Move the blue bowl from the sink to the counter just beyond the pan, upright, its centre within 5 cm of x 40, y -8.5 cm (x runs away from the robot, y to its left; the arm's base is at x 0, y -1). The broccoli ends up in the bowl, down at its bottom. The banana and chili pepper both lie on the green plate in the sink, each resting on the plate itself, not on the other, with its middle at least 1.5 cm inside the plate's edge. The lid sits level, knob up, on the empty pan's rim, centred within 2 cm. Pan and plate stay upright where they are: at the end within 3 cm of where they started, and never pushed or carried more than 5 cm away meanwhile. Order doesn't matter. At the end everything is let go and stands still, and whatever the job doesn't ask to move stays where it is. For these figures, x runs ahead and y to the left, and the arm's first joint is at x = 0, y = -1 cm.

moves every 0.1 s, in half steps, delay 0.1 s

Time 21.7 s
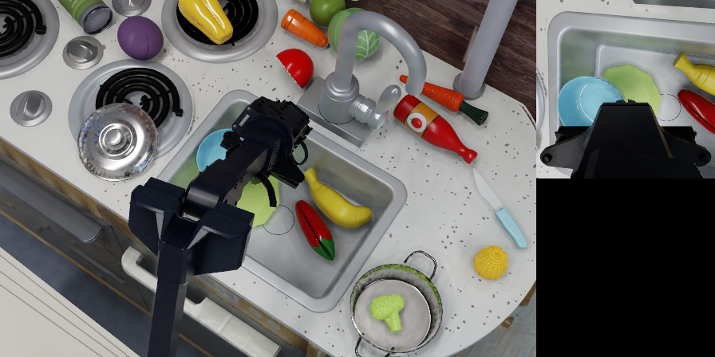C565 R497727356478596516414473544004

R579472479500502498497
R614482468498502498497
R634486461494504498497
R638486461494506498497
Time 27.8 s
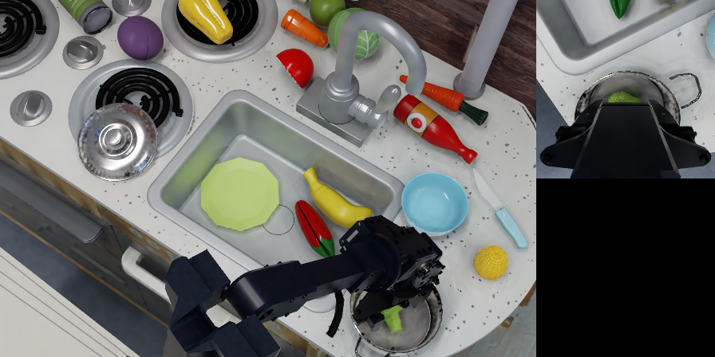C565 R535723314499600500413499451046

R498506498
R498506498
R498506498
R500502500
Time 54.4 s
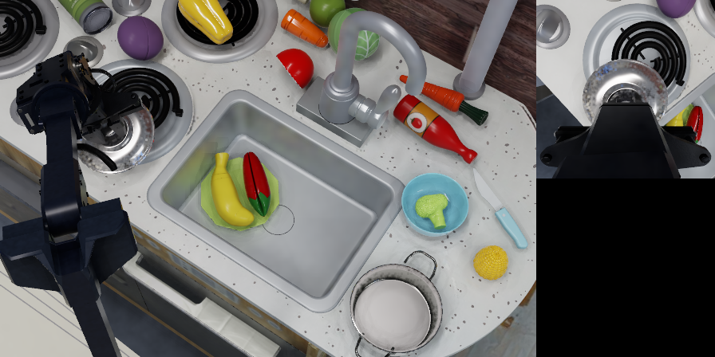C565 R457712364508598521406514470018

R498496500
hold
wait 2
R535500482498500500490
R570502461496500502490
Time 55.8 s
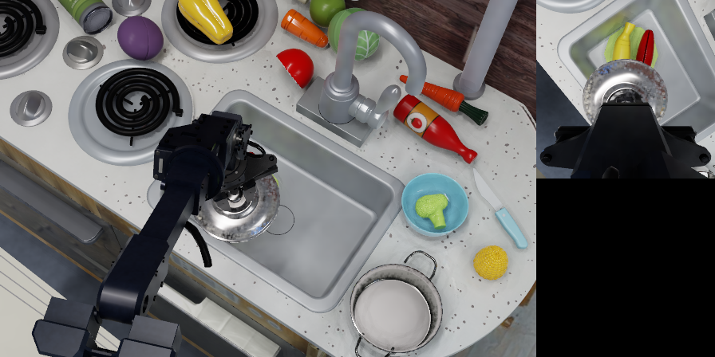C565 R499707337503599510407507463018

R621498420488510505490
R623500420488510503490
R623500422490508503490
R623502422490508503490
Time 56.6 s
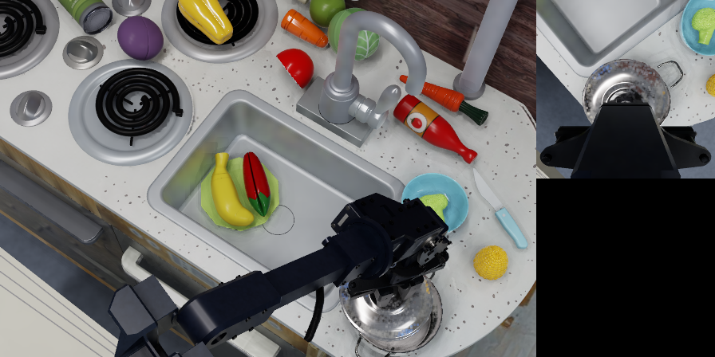C565 R535710313497600500405497469018

R501524490
R501514492
R499510492
R499510492
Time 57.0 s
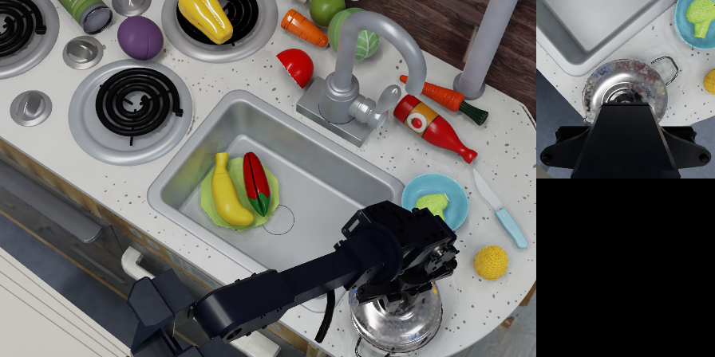C565 R536711314499600501405499469018

R499510490
R499510490
R499508492
R500504496
hold
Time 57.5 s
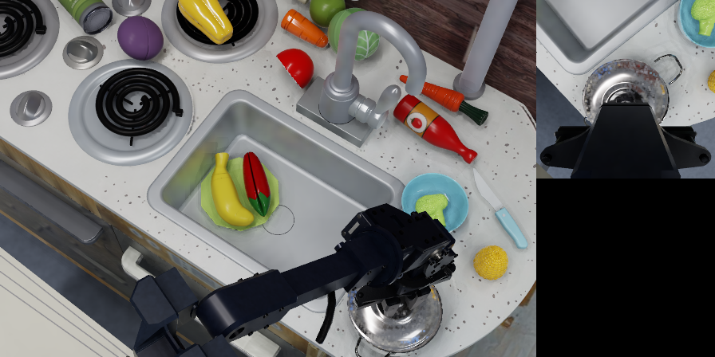C565 R536713313498600500405498469018

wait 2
R500500498500500500519
R500500500500500500519
R500502500500500500515
hold
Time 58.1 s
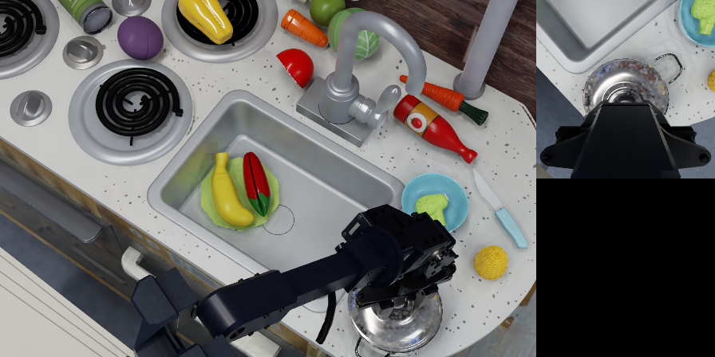C565 R536713313498600500405498468034

hold
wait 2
R496464506
R495428512
R477408512
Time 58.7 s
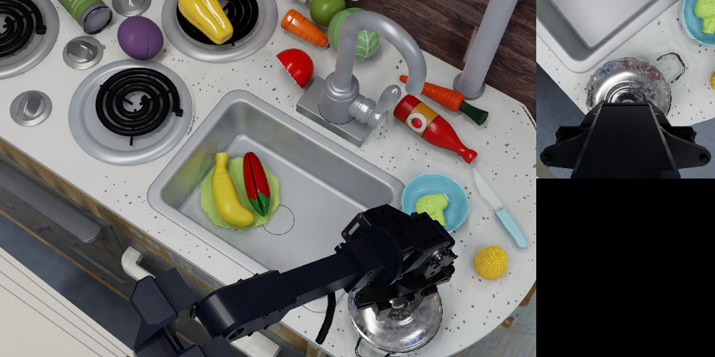C565 R535711312496600498405496468035

R467400514504500494500
R445420512
R435436510
R456464507
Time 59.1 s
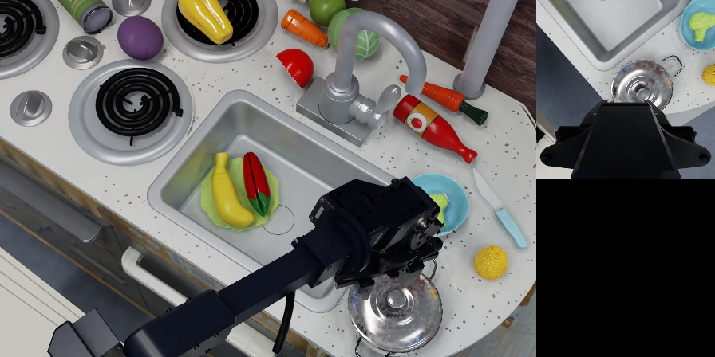C565 R527693313499600500405499470035

R480486503
R494498500
R494498500
R494498500
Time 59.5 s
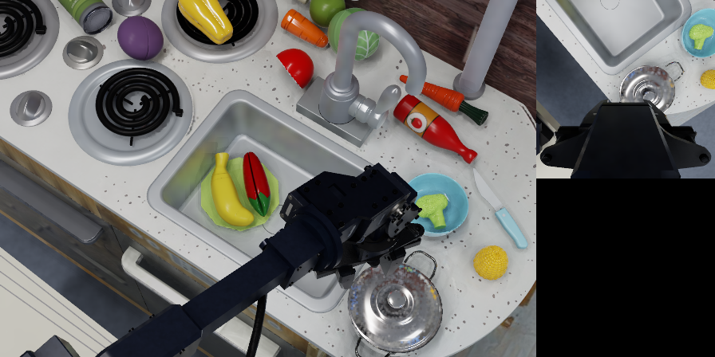C565 R525691314500600501405500468035

R494500500
R496498500
hold
hold
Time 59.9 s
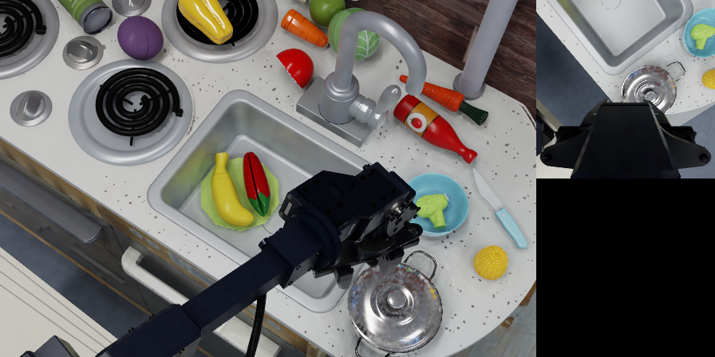C565 R524691314499600500405499469035

hold
hold
hold
hold
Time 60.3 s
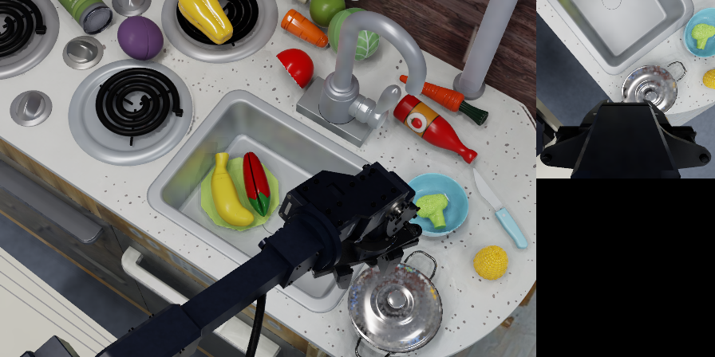C565 R524691314499600500405499469035

hold
hold
hold
hold
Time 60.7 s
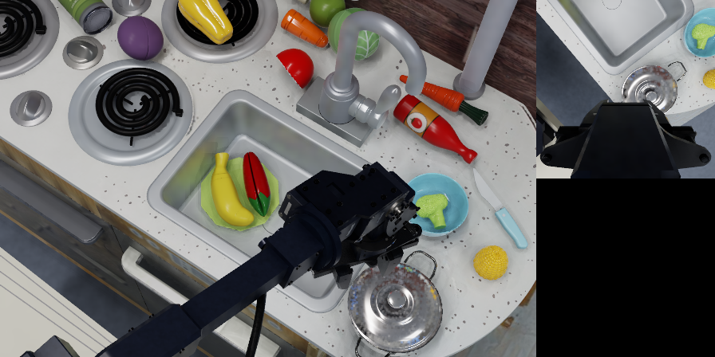C565 R524691314499600500405499469035

hold
hold
hold
hold
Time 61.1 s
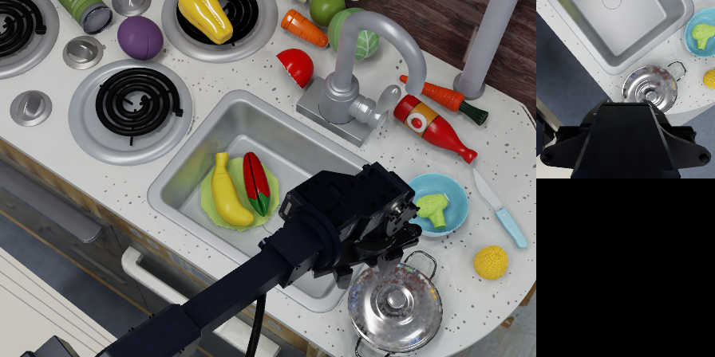C565 R524691314499600500405499469035

done
